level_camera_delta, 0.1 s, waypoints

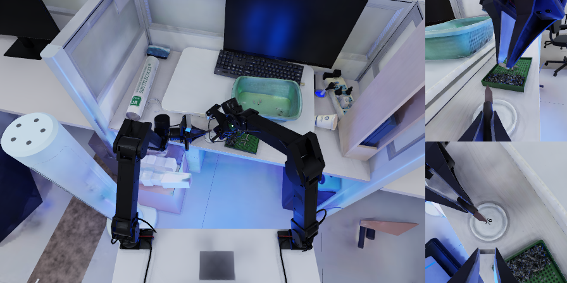R 43 842 551, -37 86 35, 70 1 72, 16. L -26 881 569, 99 10 14, 13 7 -99, 11. Camera 873, 2 86 51, 100 -2 0

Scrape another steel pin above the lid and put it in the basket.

R491500506500502499484 L501499500499500500489
